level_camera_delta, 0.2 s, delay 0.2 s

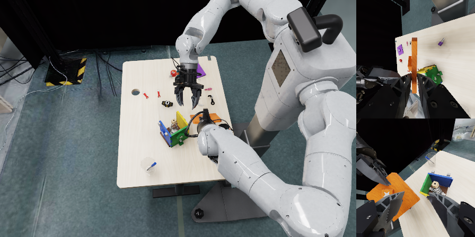R 39 834 555, -4 70 -71, -79 41 45, 59. L 95 823 464, -7 72 70, 6 70 -71, 10. Camera 1071, 0 86 50, 100 0 0

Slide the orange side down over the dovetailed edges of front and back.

R474528534500507529501 L500500500500500500490
